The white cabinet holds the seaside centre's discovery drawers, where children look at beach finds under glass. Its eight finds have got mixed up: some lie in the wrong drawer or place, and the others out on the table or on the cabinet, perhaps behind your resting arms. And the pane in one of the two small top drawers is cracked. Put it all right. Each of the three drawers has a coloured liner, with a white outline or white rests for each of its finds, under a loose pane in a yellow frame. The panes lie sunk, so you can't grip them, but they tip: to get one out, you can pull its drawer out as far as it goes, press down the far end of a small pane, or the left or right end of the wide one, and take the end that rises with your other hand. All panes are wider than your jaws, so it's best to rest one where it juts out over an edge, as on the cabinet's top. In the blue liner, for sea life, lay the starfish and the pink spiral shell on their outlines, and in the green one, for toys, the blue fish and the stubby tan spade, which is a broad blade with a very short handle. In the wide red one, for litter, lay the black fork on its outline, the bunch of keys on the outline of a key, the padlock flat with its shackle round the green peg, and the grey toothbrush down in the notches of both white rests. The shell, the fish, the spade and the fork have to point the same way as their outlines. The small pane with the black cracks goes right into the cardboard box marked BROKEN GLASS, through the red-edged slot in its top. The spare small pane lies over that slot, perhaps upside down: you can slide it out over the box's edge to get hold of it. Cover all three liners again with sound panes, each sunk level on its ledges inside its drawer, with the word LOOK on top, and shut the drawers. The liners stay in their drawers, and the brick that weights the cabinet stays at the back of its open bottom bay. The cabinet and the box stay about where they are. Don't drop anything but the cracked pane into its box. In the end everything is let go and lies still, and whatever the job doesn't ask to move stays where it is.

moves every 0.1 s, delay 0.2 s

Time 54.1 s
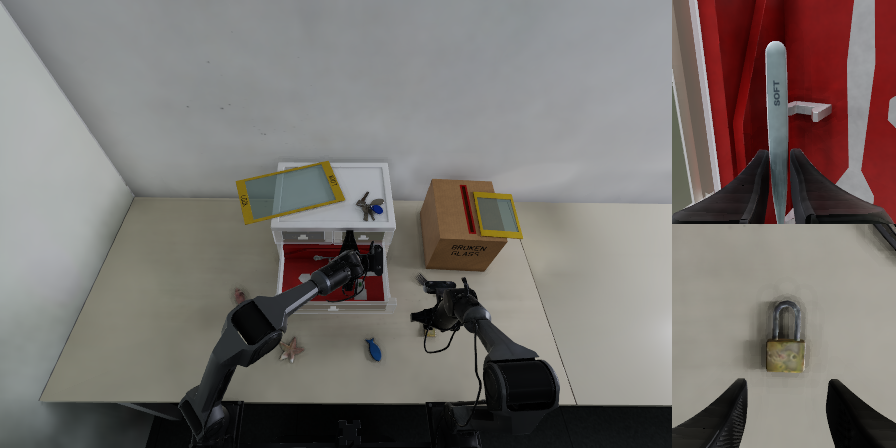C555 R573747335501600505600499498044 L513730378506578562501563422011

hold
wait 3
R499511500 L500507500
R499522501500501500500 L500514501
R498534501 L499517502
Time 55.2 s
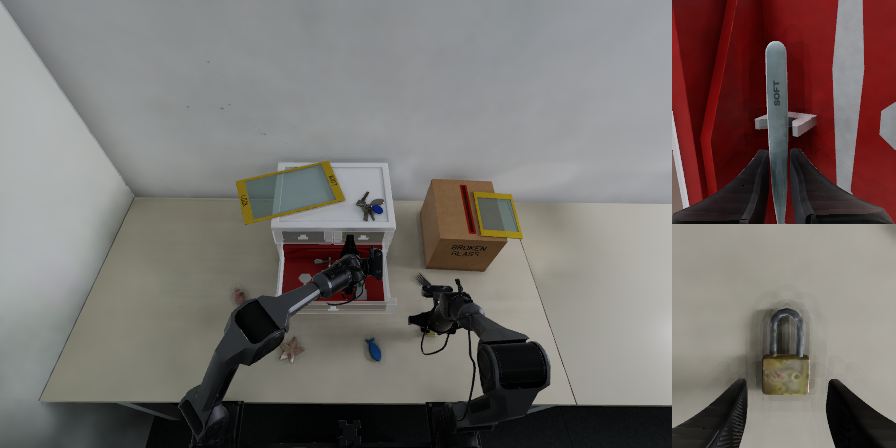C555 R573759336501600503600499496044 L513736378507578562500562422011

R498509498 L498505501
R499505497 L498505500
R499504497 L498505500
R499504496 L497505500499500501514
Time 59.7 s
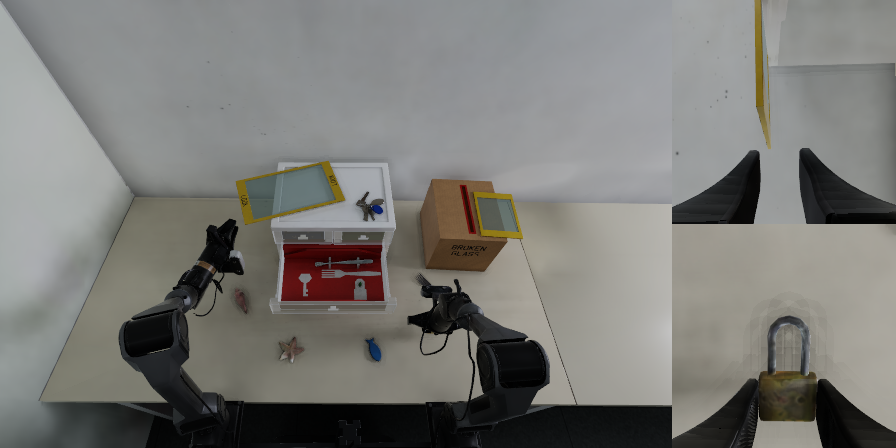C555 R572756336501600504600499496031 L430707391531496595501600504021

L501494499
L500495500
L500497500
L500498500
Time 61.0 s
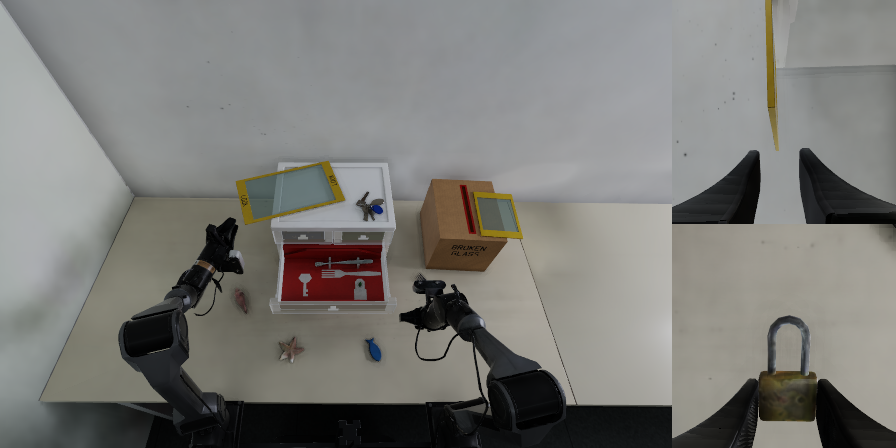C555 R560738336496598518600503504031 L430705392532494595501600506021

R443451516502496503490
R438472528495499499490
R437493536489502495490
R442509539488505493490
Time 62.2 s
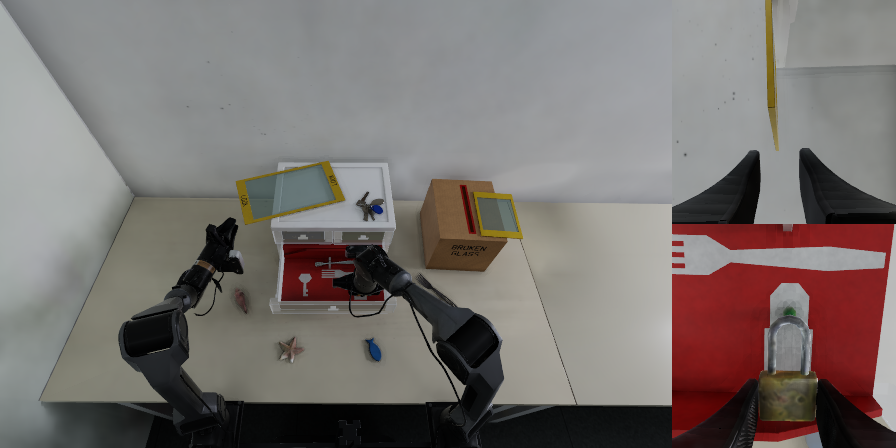C555 R520731353500600509600500504031 L430705392532494595501600506021

R501508500
R501507500
R501507500
R500506500
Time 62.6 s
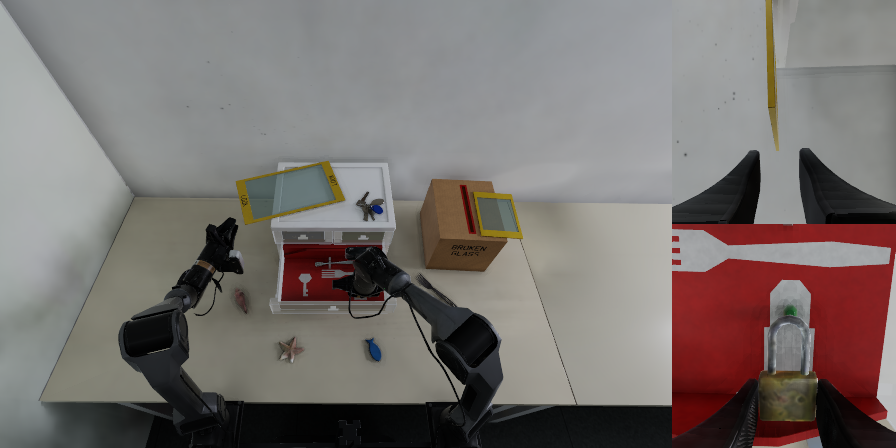C555 R520731353500600509600500503031 L430705392532494595501600506021

R500504500
R500502500
hold
hold
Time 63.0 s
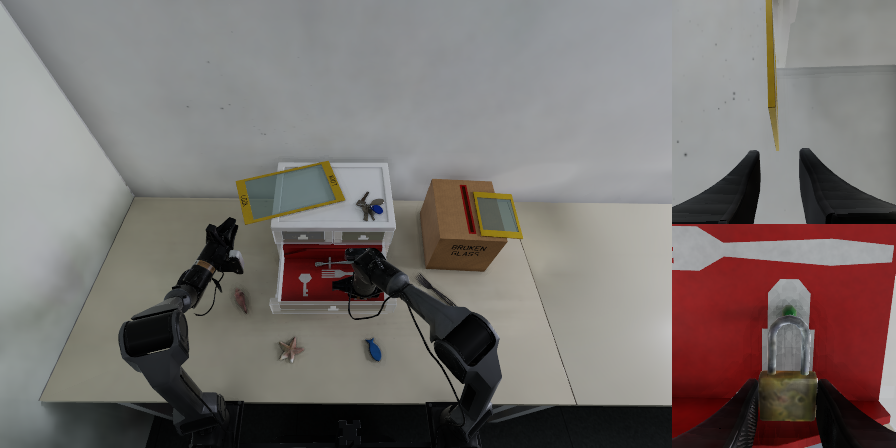C555 R520733353501600509600499503031 L430705392532494595501600506021

hold
R501505508
R502511516
R501514515
R501512513
R500510508
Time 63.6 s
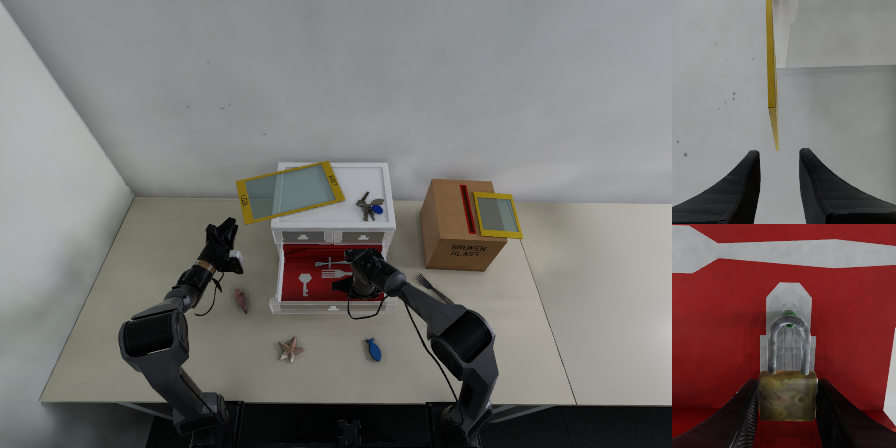C555 R521737354502600507600498503031 L430705391532494595501600506021

R501510505
R502507503
R502504503
R502501503
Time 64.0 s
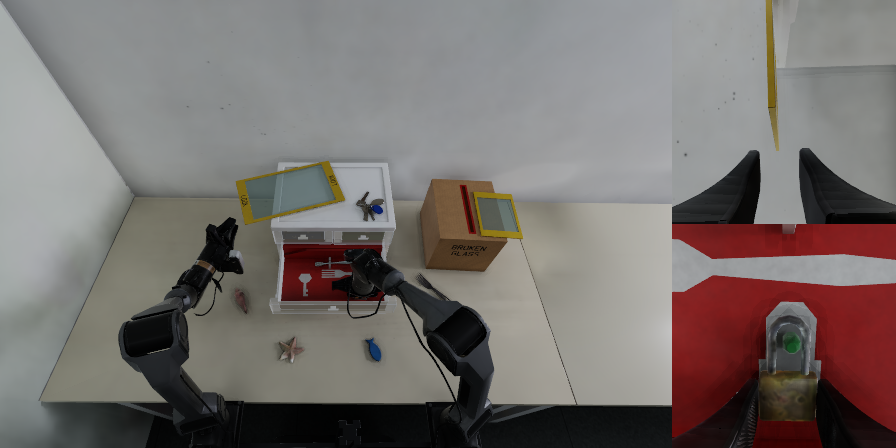C555 R520740356501600509600499503031 L430705391532494595501600506021

R502501502
R502501502501501500514
R502501502501501500511
R502501502500501500508
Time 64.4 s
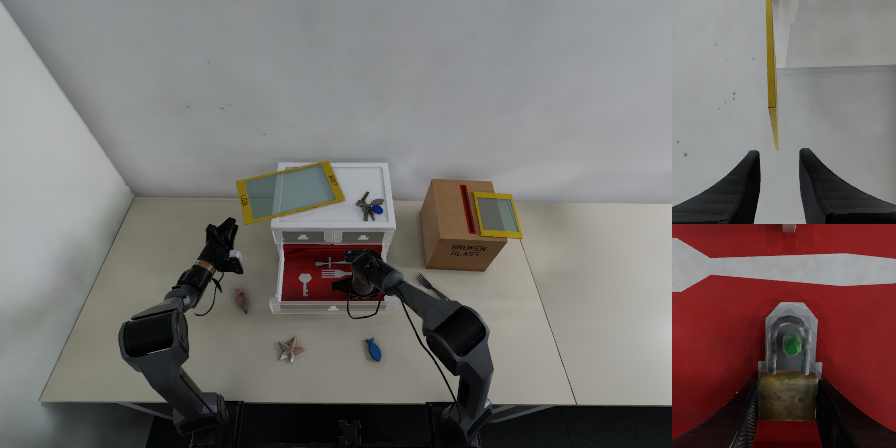C555 R520740356501600509600499504032 L430705391532494595501600506021

R502500501
hold
hold
hold
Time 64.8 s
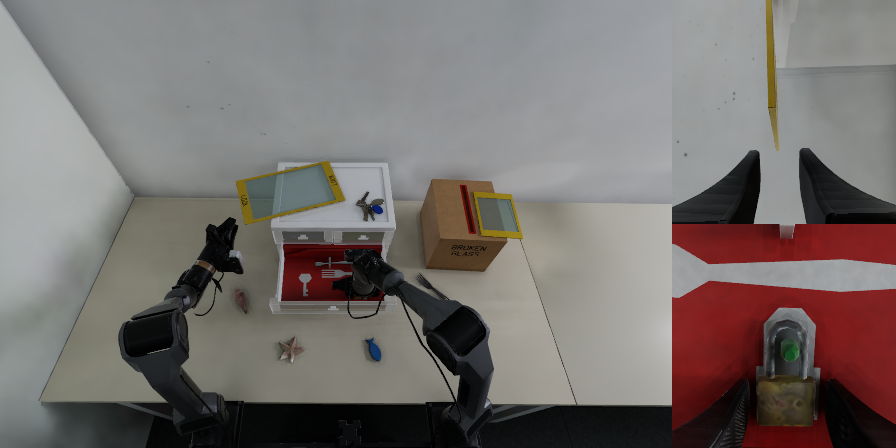C555 R520740357501600510600499503042 L430705391532494595501600506021

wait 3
R499488499
R499477497500499500500
R501458497502499501500
R503443497504498503500
R520447494505492504500
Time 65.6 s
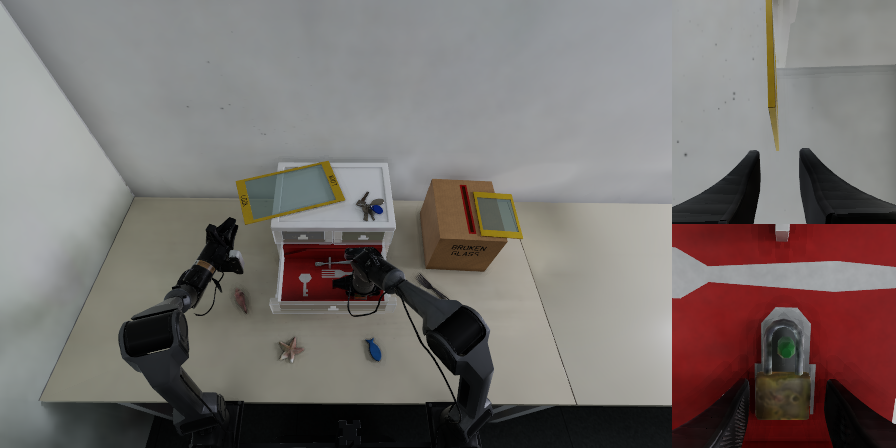C555 R521736357502600509600498503042 L430705391532494595501600506021

R538459492505486504500
R558475490506481502495
R569485489508478500495
R572497495508476499494
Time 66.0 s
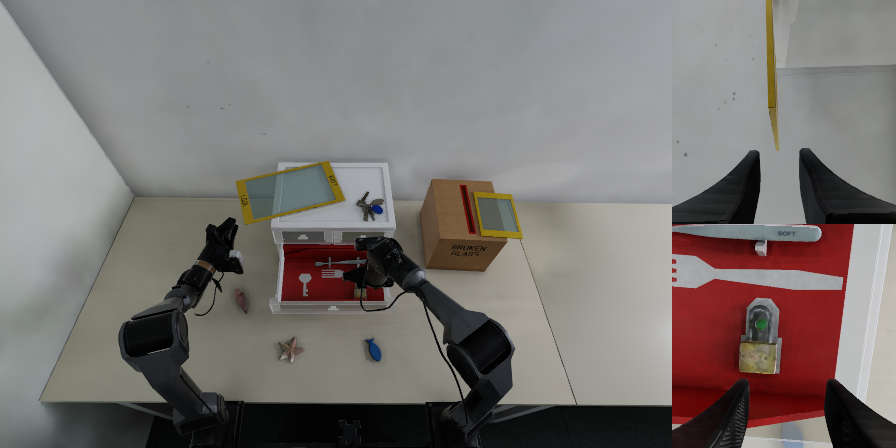C555 R532721355497599513599501513039 L430705391532494595501600506021

R572506502508475498500
R565522511504475497495
R559534517501476496500
R553543522500476496495
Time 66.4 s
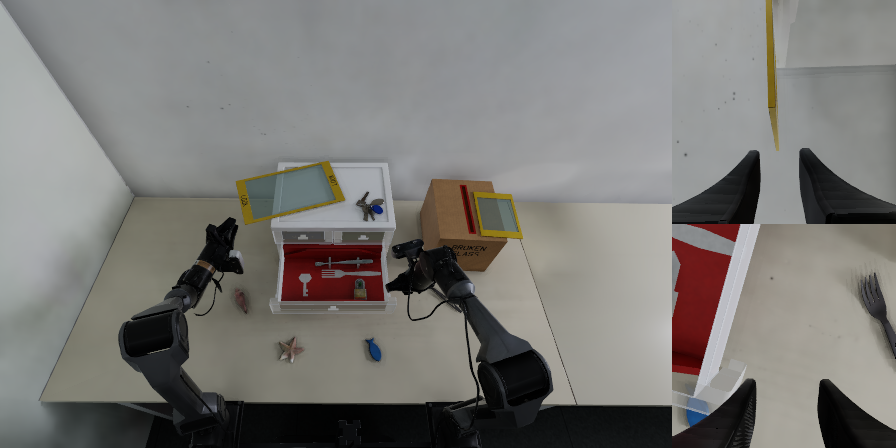C555 R558723354496599516593498538032 L430705391532494595501600506021

R551550525498475497500
R547548524499476498500
R542543523500478498500
R530528520503483499500
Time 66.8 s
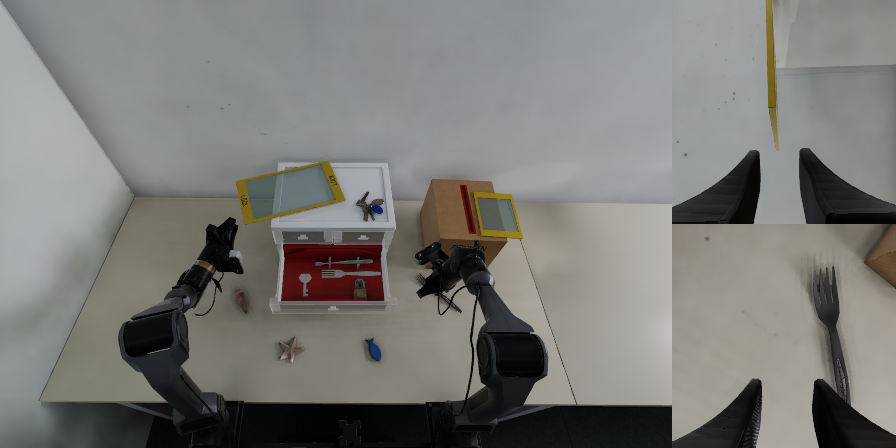C555 R576739360495599510580498560027 L430705391532494595501600506021

R520517517504488499500
R509507511504493500500
R502501508503497500500
R499498506
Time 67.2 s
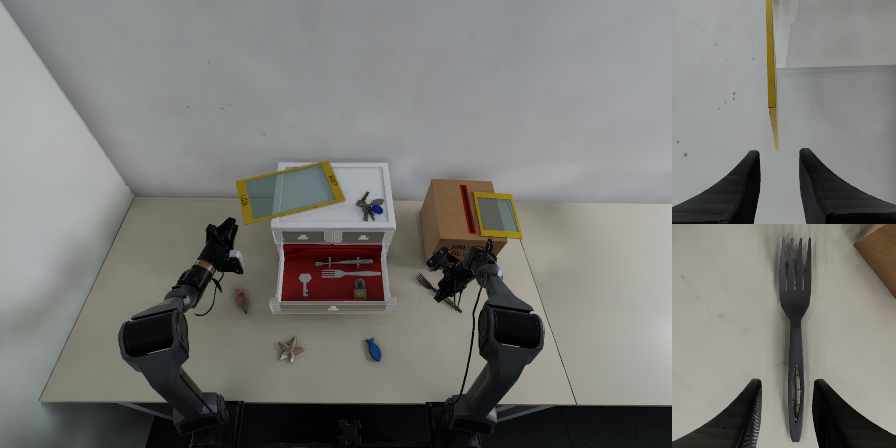C555 R585748364494599509570498572027 L430705391532494595501600506021

R499498506
R498498505
R498498504
R499498504
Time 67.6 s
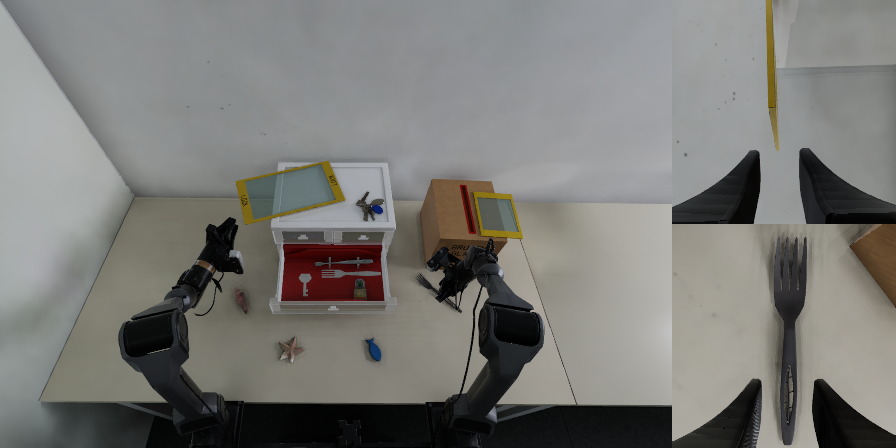C555 R585748364494599510569497572027 L430705391532494595501600506021

R499498503
R499499502
hold
hold
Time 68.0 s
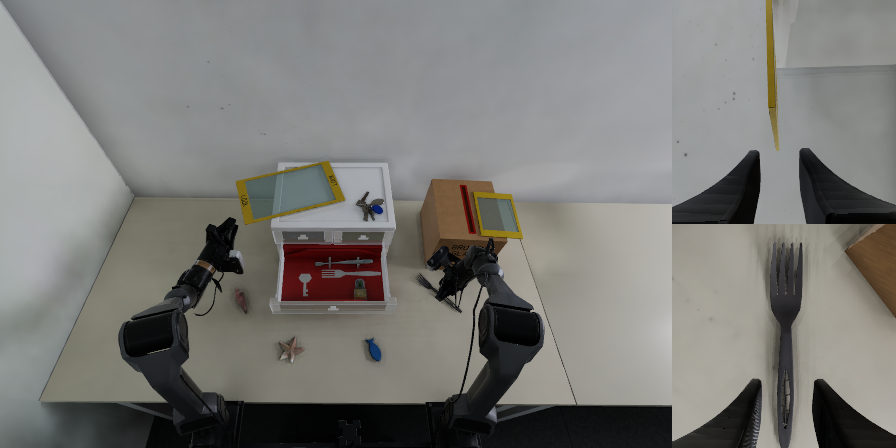C555 R585748365494599511569497572027 L430705391532494595501600506021

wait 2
R497510501
R496521502
R496533503
R496541500
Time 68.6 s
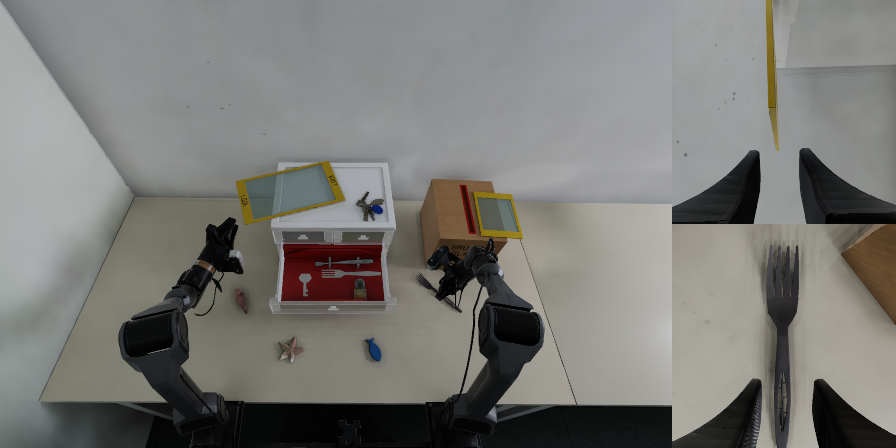C555 R585749367494599513570495572027 L430705391532494595501600506021

R496536498
R497528498
R498516497
R498509496
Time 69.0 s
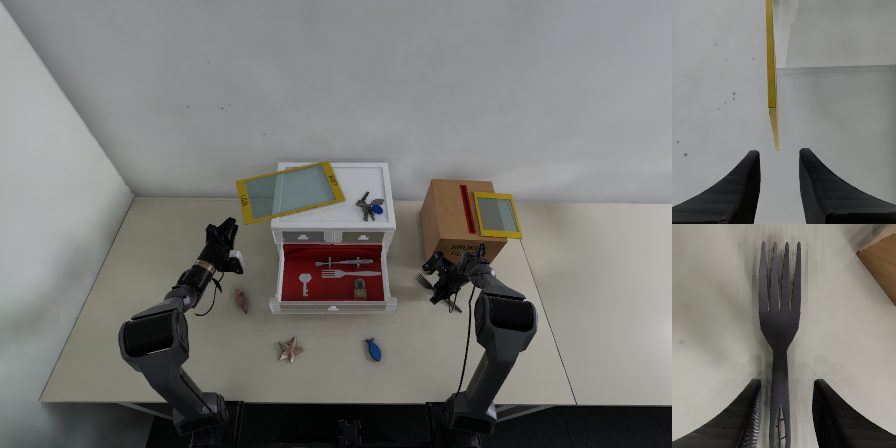C555 R584760368494599513570495572027 L430705391532494595501600506021

R498505495
R498505494
R498505494
R498505494
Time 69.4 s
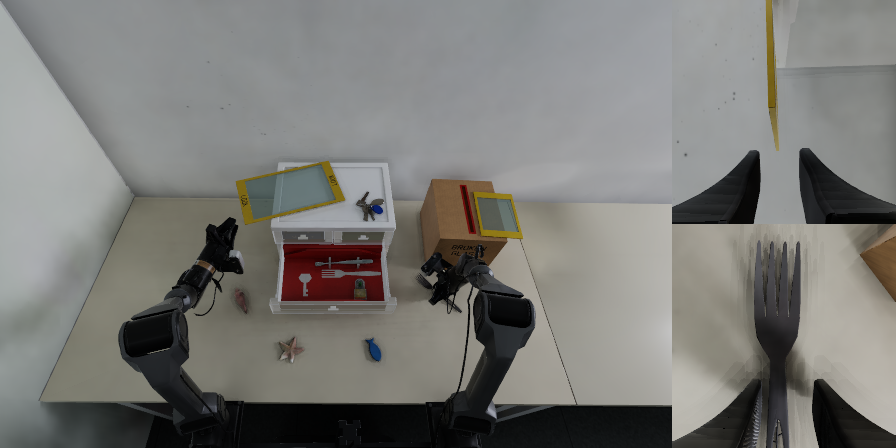C555 R584761368494599513570495572027 L430705391532494595501600506021

R499504495
R499502497
hold
hold
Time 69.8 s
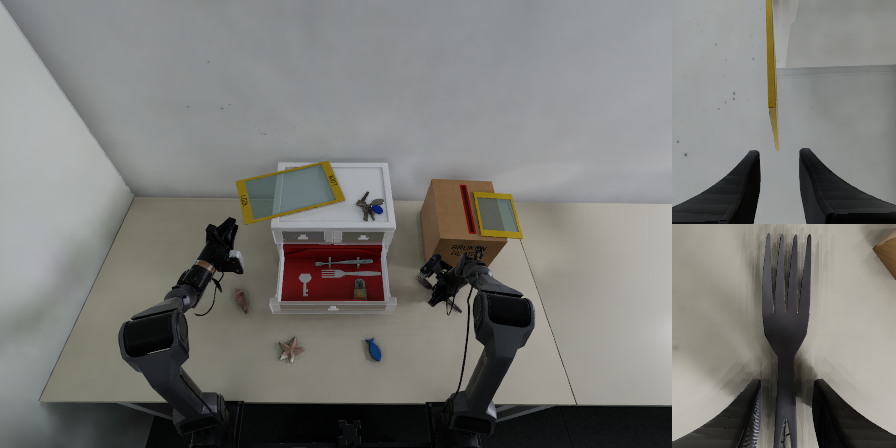C555 R583762367494599512569496572027 L430705391532494595501600506021

hold
R500501500
hold
R500501500500500500473
R500501500500500500473
R501501500500500500488
R501501500500500500493
